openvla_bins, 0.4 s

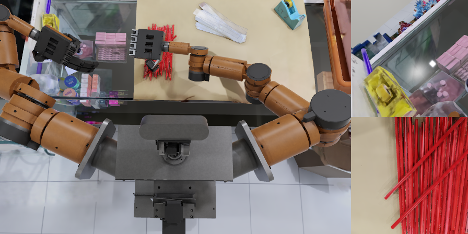R -153 -288 1306, 6 15 99, 69 71 -15, 18, tips -95 -82 141, -84 -98 143, -59 -111 138, -37 -90 43, -19 -109 35. L -507 -321 1282, 0 -38 92, 100 0 0, 151, tips -94 46 167, -183 207 115, -160 232 111, -37 90 43, -19 109 34. Camera 1270, 0 -22 -98

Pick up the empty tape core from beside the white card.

134 128 122 153 135 123 95 129 135 135 108 101 137 109 99 139 128 128 128 128 128 128 137 128 134 128 120 96 114 128 146 118 180 76 157 179 74 159 128 128 128 128 128 128
